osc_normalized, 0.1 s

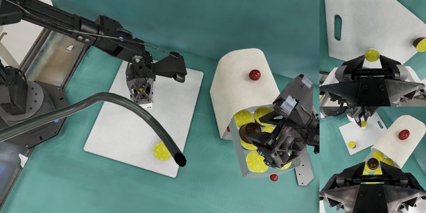R 68 -127 180, 27 58 -77, 91 -42 0, 51. L 137 182 55, 0 2 -100, -90 -43 -1, 50. Camera -212 18 737, 43 13 -89, 29 -96 0

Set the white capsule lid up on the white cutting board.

[0.002, 0.000, -0.009, 0.000, 0.000, 0.000, -0.58, -0.001, 0.000, -0.005, 0.000, 0.000, 0.000, -0.21]
